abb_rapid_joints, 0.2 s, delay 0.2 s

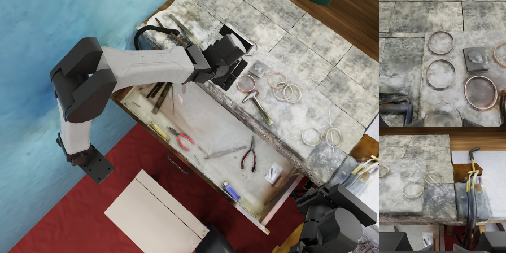R joints 8 79 35 9 6 5, 360 -266 70, 82 1 -57, 1 -100 -1, 31. L joints -21 117 82 -17 -13 -16, 468 160 40, 64 1 -77, 1 -100 -1, 57. Camera 149 -7 755, 18 17 -97, 68 -74 -1
T_ROB_R: MoveAbsJ [8.5,79.2,35.0,8.9,6.4,5.1], vmax, fine, tool0;
T_ROB_R: g_MoveTo 30.9;
T_ROB_L: MoveAbsJ [-20.6,116.9,82.0,-17.3,-13.3,-16.3], vmax, fine, tool0;
T_ROB_L: g_MoveTo 57.5;

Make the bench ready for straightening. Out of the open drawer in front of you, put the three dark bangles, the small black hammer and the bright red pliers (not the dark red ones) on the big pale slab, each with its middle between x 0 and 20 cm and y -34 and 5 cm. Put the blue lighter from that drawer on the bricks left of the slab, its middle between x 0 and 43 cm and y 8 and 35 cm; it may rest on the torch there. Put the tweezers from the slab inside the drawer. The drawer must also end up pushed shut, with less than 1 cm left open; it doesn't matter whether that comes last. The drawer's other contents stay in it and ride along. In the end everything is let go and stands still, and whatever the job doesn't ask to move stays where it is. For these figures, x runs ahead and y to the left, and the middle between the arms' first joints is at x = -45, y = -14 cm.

T_ROB_R: g_MoveTo 30.6;
T_ROB_L: MoveAbsJ [-20.3,120.2,81.7,-13.1,-12.6,-15.7], vmax, fine, tool0;
T_ROB_L: g_MoveTo 47.0;
